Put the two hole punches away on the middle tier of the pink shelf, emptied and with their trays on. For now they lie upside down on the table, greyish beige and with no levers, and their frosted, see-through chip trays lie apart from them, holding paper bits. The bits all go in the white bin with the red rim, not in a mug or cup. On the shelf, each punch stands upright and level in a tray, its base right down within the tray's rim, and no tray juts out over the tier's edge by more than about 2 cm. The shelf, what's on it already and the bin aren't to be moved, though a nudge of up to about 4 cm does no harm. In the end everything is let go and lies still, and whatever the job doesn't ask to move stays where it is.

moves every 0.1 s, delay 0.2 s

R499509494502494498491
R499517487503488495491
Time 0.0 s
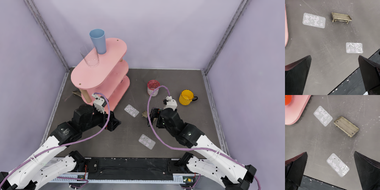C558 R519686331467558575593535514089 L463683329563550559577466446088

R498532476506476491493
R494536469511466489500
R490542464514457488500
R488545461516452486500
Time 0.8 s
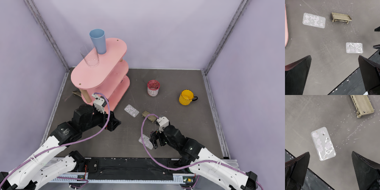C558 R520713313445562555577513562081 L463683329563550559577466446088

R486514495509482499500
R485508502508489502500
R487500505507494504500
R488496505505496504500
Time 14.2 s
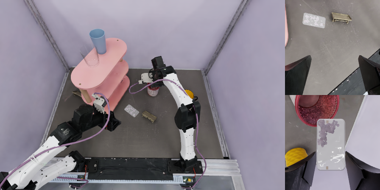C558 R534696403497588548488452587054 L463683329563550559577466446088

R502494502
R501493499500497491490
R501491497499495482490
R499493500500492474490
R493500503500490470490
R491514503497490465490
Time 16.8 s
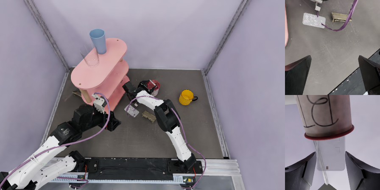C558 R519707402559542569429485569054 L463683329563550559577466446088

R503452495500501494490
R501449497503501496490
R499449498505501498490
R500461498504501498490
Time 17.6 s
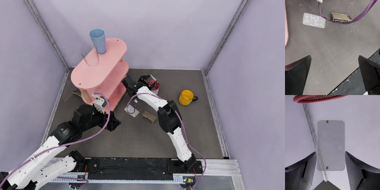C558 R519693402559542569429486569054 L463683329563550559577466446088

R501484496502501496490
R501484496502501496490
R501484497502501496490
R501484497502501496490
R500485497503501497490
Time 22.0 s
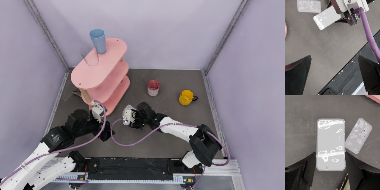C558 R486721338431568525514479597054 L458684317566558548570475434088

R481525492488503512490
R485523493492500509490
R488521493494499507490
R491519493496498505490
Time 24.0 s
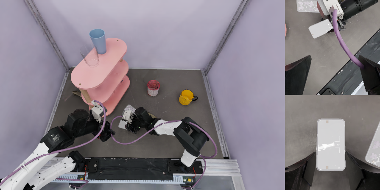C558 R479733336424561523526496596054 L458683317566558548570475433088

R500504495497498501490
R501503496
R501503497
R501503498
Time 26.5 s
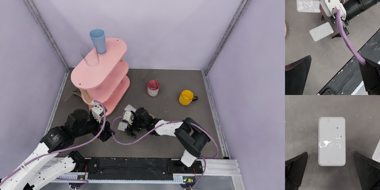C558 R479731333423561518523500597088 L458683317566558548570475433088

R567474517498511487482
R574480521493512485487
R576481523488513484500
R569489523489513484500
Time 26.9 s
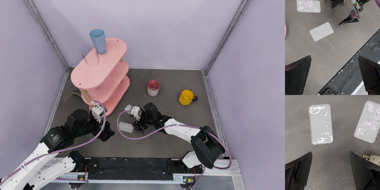C558 R494722337429566525534501594071 L458683317566558548570475433088

R562497519492513484500
R547508510494510485500
R536514508496508486500
R521514508498504490500
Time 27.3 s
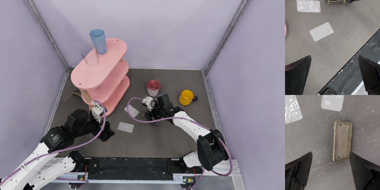C558 R515719346443576531551503586071 L458683317566558548570475433088

R512513509500502493500
R507506507502501496500
R505501507503500497500
R504498506503500498500
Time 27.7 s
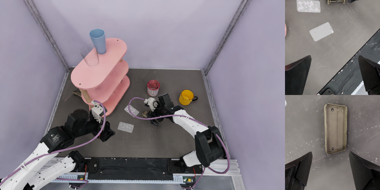C558 R520725347450582529555504584071 L458683317566558548570475433088

R505499504502500497500
R505499503502500497500
R505499503502500497500
R505499503502500497500
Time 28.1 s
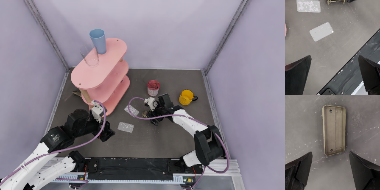C558 R520725348450581530555503584071 L458683317566558548570475433088

R505499503502500498500
R505499502
R505499502
R505499502
R505499501
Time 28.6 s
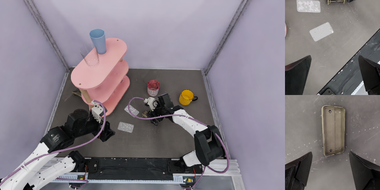C558 R520725348450581530555502583071 L458683317566558548570475433088

R505499501
R505499501
R505499501
R505499501
R505499501
R505499501
R504499500
R502499499
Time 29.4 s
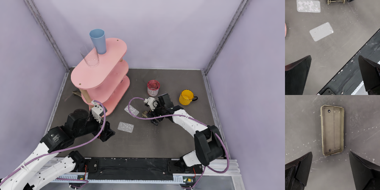C558 R520725348451582531555501584071 L458683317566558548570475433088

R501499499
R501499498
R501499498
R501499498
R501499498
R498506500
R496513502
R496513502
R494516504
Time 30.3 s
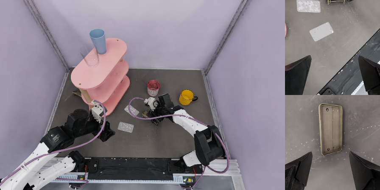C558 R521726348452582531555500584071 L458683317566558548570475433088

R493516505
R493515505
R493514505
R493512504
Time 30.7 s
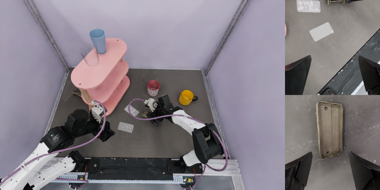C558 R521730349452582531555500583071 L458683317566558548570475433088

R492512504
R493510502
R493510501
R493510501
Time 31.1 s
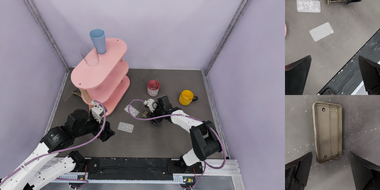C558 R521733350453582532555500583071 L458683317566558548570475433088

R493509501
R493508501
R494506500
R494505500
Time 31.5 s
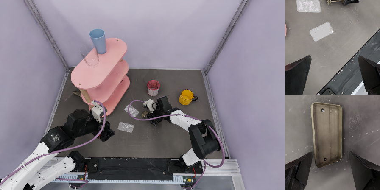C558 R520734350452582532555499583071 L458683317566558548570475433088

R495505499
R495505499
R495505498
R495505498
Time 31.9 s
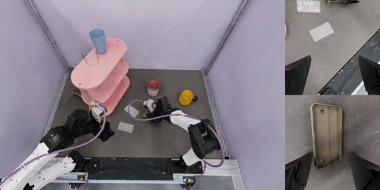C558 R520735351452582532555499583071 L458683317566558548570475433088

R495505498
R495504499
R495504499
R496504499
R496503500
R496502500
R496502499
R496502499
R496502499
R497502500
R497502500
R497502500
R497502500
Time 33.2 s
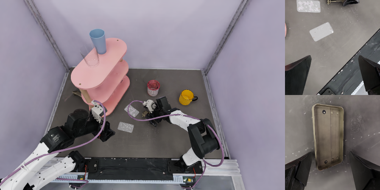C558 R520735350452582532555499584071 L458683317566558548570475433088

R497501500
R498501500
R498501500
R498502500
R498501500
R498501500
R498501500500500500460
R498502500499500500460
R498501500499500500467
R498501500499500500480
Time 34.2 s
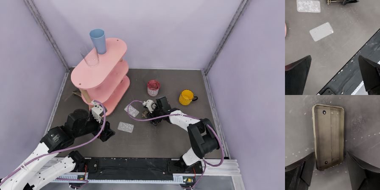C558 R519735350452582532555499584053 L458683317566558548570475433088

R498501500499500500479
R498501500499500500479
R498501500
R498501500
R498501500
R498501500
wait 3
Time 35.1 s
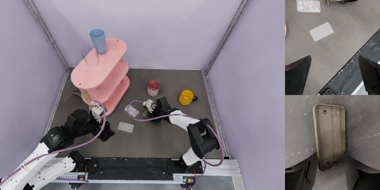C558 R519735350452582532555499584047 L458683317566558548570475433088

hold
hold
R501493499 L503498503505502497460
R501485499 L505496506509503493460
R500473498 L509492510519506488464
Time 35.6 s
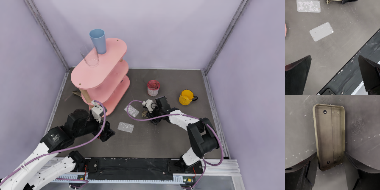C558 R519735351452582532555499584047 L458683317566557548570475433082

R500461499500501501490 L511491513526508484490
R484456502500507512490 L511486515534509482493
R468453505501514523490 L511478515540510480500
R450454504497519536490 L509471511545510480500
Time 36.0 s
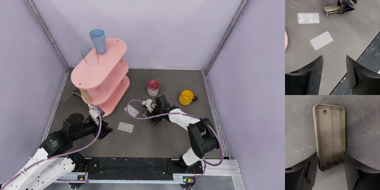C558 R519733349454584528555503583047 L459682318574542553564479427041

R437454502494521546490 L507469508548510482500
R433452495489520552490 L511476509540508486500
R433446489485518555490 L516484511532506490500
R436433483482513556490 L520492513521504494500
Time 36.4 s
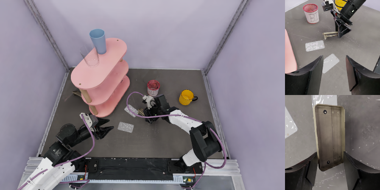C558 R506727347438572532568529567047 L461678321583502555555500417040

R439422479481509557490 L520500514513502496500
R449413470478503556490 L517503512508501497500
R457409461476498555490 L511504512506499498500
R470410454475492551490 L504502509505497498500
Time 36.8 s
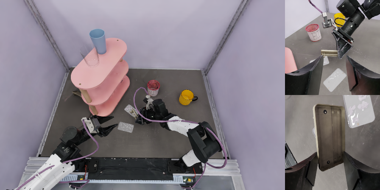C558 R492720341419551530559566546047 L466678324586492551551510415040

R480411450476488546490 L501501506504497498500
R490420454481486538490 L500503503502497499500
R497428458487486532490 L499506503
R502439466493488525490 L499509503
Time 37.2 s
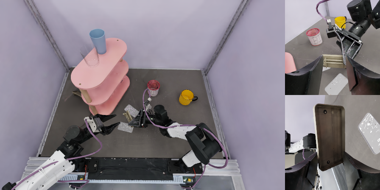C558 R482706328404523518526595518047 L469677326586488550551513415040

R506449471496490520490 L498509504
R506458480501493515490 L499509503
R506466486505496512490 L499509503
R505472491508497510490 L499509503
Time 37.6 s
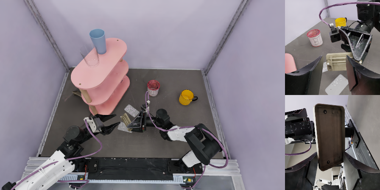C558 R481696320400507507507600502047 L469676326586487550552513415040

R505476492509498508490 L499509503
R505478493509499507490 L499509503
R505480494509499507490 L499509503
R505480494509499507490 L499508502
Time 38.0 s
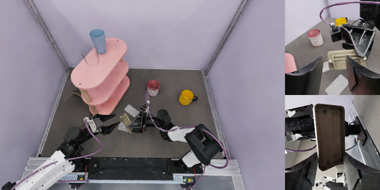C558 R481693319400503504503600500047 L469677326585487551552513416040

R505480494509499507490 L499508502
R505481494509500506490 L499508502
R505482495509500506490 L499508502
R505482495509500506490 L499508502
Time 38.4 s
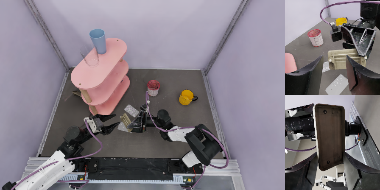C558 R481692319400502504502600500047 L469677326585487551552513416040

R505482495509500506490 L499508502
R505482495509500506490 L499507502
R505482495509500506490 L500503501
R504483496509500506490
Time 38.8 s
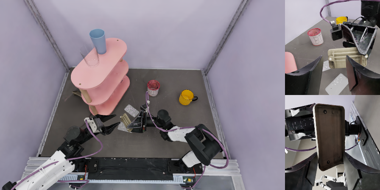C558 R481692318400502504502600500047 L468678326585488552553513416040

R503487497507500505490
R501494499504500502490
hold
hold
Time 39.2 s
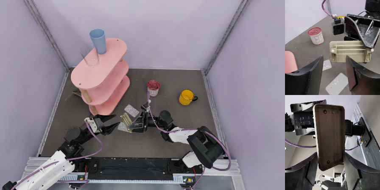C558 R482688317400497504497600507047 L468679326585488552553513416040

hold
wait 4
L504503504499501500500
L507506507498500501500
L507506506
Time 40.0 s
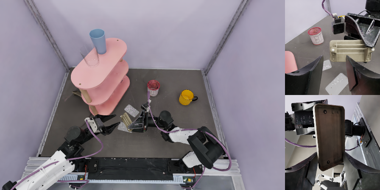C558 R482687317400497504497600508047 L468679326585488552553513416040

L506504505498500501500
L505498505
L505496505
L506498506500500499500
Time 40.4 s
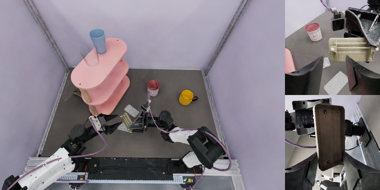C558 R482688317400497504498600508047 L471682328585493552553511416040

L506497505
L504494504
L503493503
L503492503502500498500
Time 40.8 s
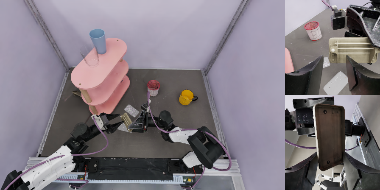C558 R482688317400497504498600508047 L472684330585495552553510416040

L502493502
L502494502
L501493501
L501493500
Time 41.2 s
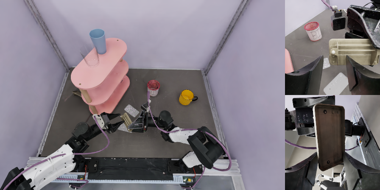C558 R482688317400497504498600508047 L473685331585494552553510416040

L500492500
L500493500
L500493500
L500494500
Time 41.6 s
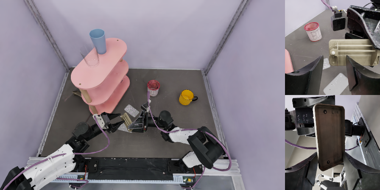C558 R482688317400497504498600508047 L474685331585494552553511416040

L500494500
L500494501
L500494500
L500494500
L500494500
L500494500
L500494500
L500494500
L500494500
L500494500
L500494500
L500494501
L500495500
L500494500
L500494500
L500494500
L500494500
L500494500
L500494500
L500494500501500499460
L500494500501500498460
L500495500501500499475
L500495501501500498488
L500494500501500498488
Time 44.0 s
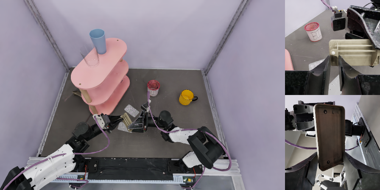C558 R482688317400497504498600508047 L474685331585494552553511416012

L500494500501500498488
L500494500
L500494500
L500494500
L500494500
L500493500
L500494500
L500494500
L500494500
L500494500
L500494500
L500495500
L500495500
L500495500
L500495500
L500495500
L500495500
L500495500
L500496500
L500496501
L500496501
L500496501
L500495500
L500495500
L500496500
L500496501
R500500500500500500532 L500497501
R500500500500500500532 L500496501
R500500500500500500529 L500496500
L500495500
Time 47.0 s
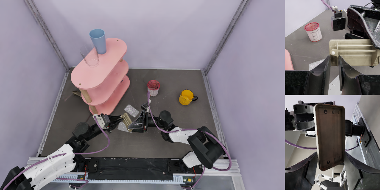C558 R482688317400497504497600508062 L474685331585494552553511416013

R500502500 L500494500
R500503500 L500494500
R500503500 L500494500
R507503501 L492494500
R514503501 L485494500
R524503500 L479500499498498500490
R532505498 L476511497494495503490
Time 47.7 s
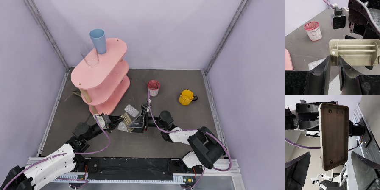C558 R483687317400496504496600509078 L473685331585494553553511416013

R542509495497498499500 L477533494484490508490
R549511492497497499500 L477550494476485512490
R538520495509499497500 L473563497468477517490
R524527498522501495500 L470569499463471522490
